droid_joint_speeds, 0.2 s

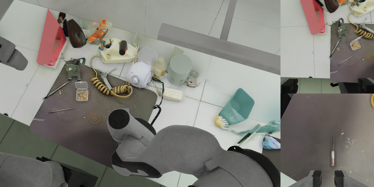R joints 30 30 26 -129 -27 153 4, 273 109 54, -2 -1 -100, 88 47 -2, 17. L joints 13 -34 21 -150 12 119 68, 308 553 337, 4 0 -100, 3 -100 0, 78. Camera 112 -33 1105, 33 14 -93, 39 -92 0

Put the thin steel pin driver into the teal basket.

[0.03, 0.03, -0.02, 0.01, -0.01, 0.01, 0.03, 0.75, 0.00, 0.00, 0.00, 0.00, 0.00, 0.00, 0.00, 0.00]
